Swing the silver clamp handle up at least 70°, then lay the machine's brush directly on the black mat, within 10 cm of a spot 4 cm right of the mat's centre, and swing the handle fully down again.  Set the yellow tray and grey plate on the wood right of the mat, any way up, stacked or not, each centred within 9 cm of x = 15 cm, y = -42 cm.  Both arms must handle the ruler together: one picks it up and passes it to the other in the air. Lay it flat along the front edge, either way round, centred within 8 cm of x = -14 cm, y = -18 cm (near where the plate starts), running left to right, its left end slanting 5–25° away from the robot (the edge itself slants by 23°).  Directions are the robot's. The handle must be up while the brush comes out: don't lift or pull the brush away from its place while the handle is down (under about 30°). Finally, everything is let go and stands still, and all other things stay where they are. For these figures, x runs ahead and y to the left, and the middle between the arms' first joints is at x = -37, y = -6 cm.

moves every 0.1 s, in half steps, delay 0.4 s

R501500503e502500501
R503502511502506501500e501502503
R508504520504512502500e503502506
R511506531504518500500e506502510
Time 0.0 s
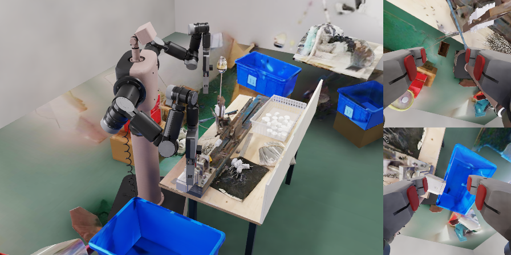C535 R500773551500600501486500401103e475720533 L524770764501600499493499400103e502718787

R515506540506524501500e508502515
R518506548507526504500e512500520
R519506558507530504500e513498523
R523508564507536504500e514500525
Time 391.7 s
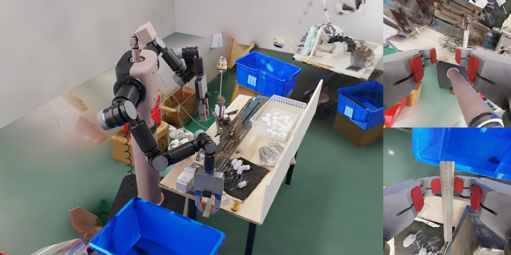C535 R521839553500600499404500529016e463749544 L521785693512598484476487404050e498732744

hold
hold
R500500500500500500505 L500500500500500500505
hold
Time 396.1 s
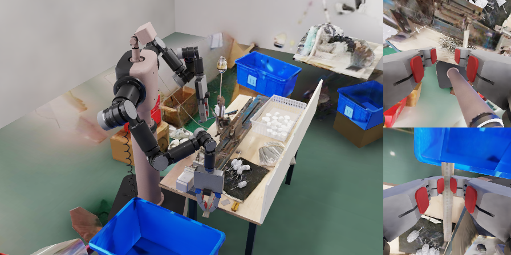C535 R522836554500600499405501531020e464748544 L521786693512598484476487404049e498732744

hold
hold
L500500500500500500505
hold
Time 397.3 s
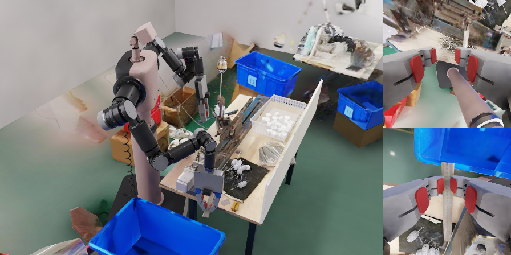C535 R522836554500600499405501531020e464748544 L521786693512598484476488404050e498732744

hold
hold
hold
hold
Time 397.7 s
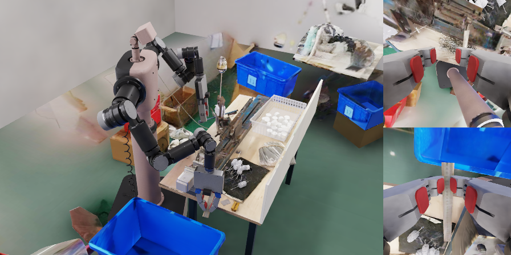C535 R522836554500600499405501531020e464748544 L521786693512598484476488404053e498732744

R500492500 L500500500500500500506
R500486500500498500500
R500490500500498500516
R502494501500500500516
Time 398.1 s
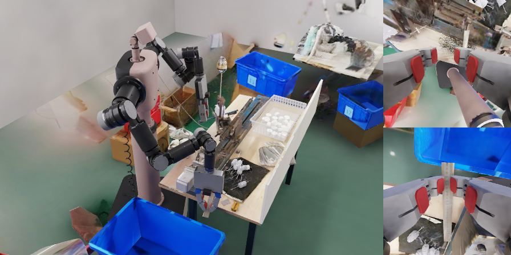C535 R522836554500600499405501531020e464748544 L521786693512598484476488404056e498732744

R500496500500500500523
R501498498500500500517 L500500500500500500506
R501500498500500500506
hold
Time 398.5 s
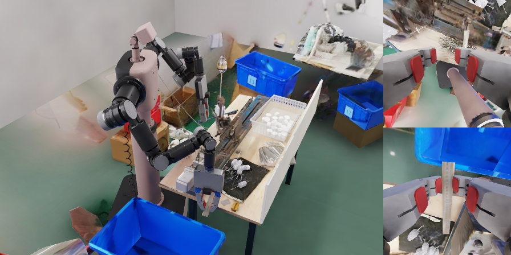C535 R521834553500600499405500530036e464748543 L521786693512598484476488404050e498732744

hold
hold
R500502500 L500500500500500500505
R500504500
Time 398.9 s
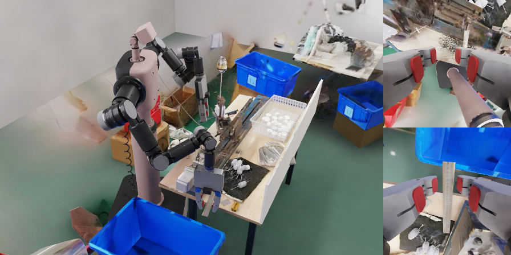C535 R521834554500600499405501530054e464748543 L521786693512598484476488404052e498732744

R500504500 L500500500500500500505
R500504500
R500506500
R498506499
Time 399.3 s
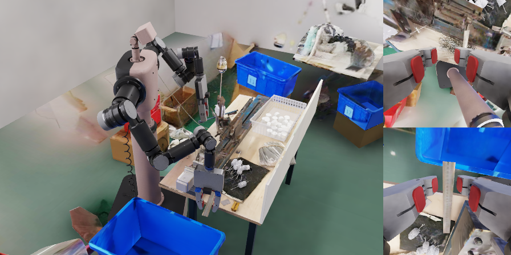C535 R522834554501600500405501530054e464748543 L521786693512598484476488404056e498732744

R497504501
R499504502 L500500500500500500506
R500504500
R500504500
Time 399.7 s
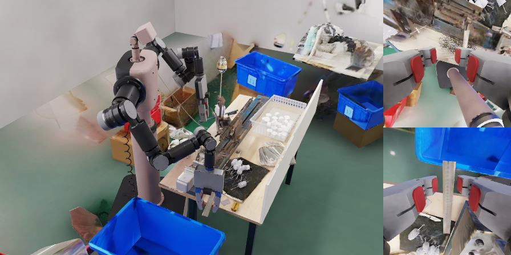C535 R521835554500600500405500530054e464748543 L521786693512598484476488404050e498732744

R500506500
R500506500
R498506499 L500500500498500499507
hold
